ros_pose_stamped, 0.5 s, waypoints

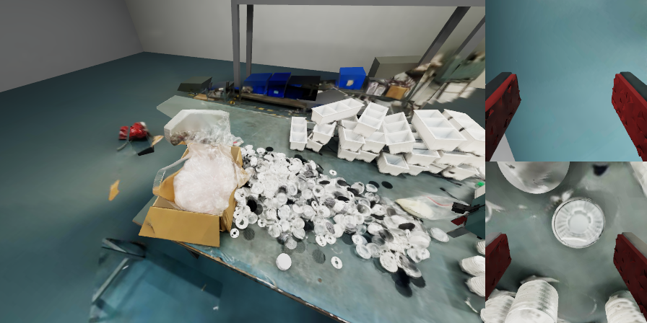R 585 -687 87, -1 0 -100, 61 -79 -1, 53. L 504 724 289, 7 73 -68, 25 -67 -70, 46. Base. Camera 390 -1 600, 69 0 -72, 0 -100 0
right_pose: {position: {x: 0.5854, y: -0.6869, z: 0.0875}, orientation: {x: -0.946, y: -0.323, z: 0.003, w: 0.002}}
right_gripper: {position: 0.0534}
left_pose: {position: {x: 0.5041, y: 0.7236, z: 0.2895}, orientation: {x: -0.911, y: -0.103, z: -0.081, w: 0.392}}
left_gripper: {position: 0.0462}
base: {forward: 0.0000, left: 0.0000, turn_left: 0.000}

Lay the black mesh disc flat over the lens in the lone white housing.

right_pose: {position: {x: 0.5821, y: -0.6823, z: 0.1170}, orientation: {x: -0.945, y: -0.327, z: 0.001, w: 0.001}}
right_gripper: {position: 0.0532}
left_pose: {position: {x: 0.5040, y: 0.7240, z: 0.2892}, orientation: {x: -0.911, y: -0.104, z: -0.081, w: 0.391}}
left_gripper: {position: 0.0445}
